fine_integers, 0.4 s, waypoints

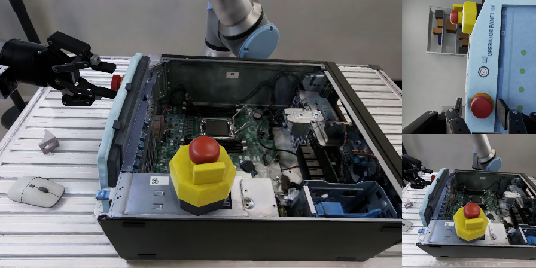R 255 385 209, -98 11 -14, 15 4 -99, 52. Camera 111 772 480, -5 -69 -73, -100 3 5
25481,38510,20884,-13299,-12545,10243,5201

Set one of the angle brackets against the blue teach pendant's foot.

29480,38401,21884,-13342,-12545,10209,5172
